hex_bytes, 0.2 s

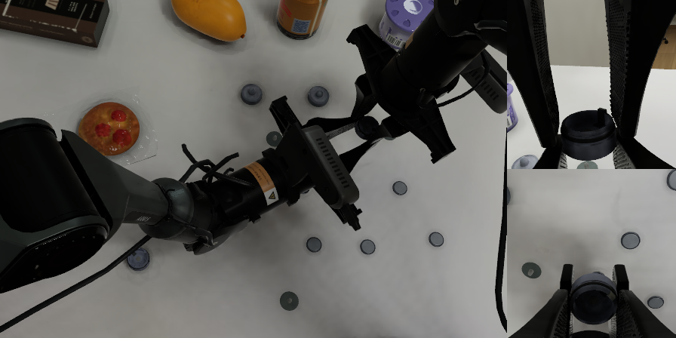R 199 585 311, -14 99 -1, 52 7 -85, 27. L 194 612 310, 85 5 53, 53 7 -85, 25. Camera 708, 10 92 39, 99 -10 0

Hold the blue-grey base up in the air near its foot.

8077F67C38007FF7F4A9380C80A7F9800800800F22
